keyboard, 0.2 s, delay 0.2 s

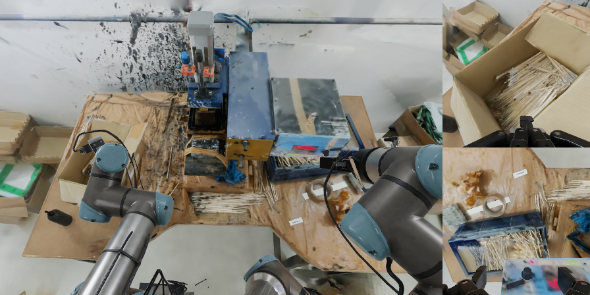R 315 578 286, 0 88 48, -100 -2 4, 87. L -410 784 369, -45 84 30, 75 19 63, 1. Camera 996, 0 87 50, 100 0 0

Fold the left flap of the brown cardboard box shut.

L> d2 f16 s32 i6 q9 j3 x1
